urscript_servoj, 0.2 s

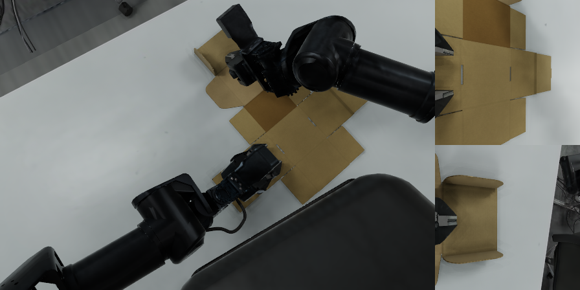R joints -15 -35 38 -97 -65 47 -36, 450 -172 26, 54 11 -84, 20 -98 0, 0. L joints -32 28 -93 -103 34 25 6, 214 -131 20, 15 -76 -63, -98 -19 0, 41. Camera 174 20 872, 14 -8 -99, -48 -88 0
servoj([-0.2558, -0.6050, 0.6677, -1.6977, -1.1309, 0.8225, -0.6335]) # right
rq_move(255) # right
servoj([-0.5507, 0.4854, -1.6299, -1.7944, 0.5945, 0.4387, 0.1098]) # left
rq_move(158) # left

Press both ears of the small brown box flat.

servoj([-0.3244, -0.5278, 0.6673, -1.5880, -1.0461, 0.8229, -0.5649]) # right
servoj([-0.5516, 0.4888, -1.6326, -1.7935, 0.5986, 0.4567, 0.1133]) # left
rq_move(159) # left
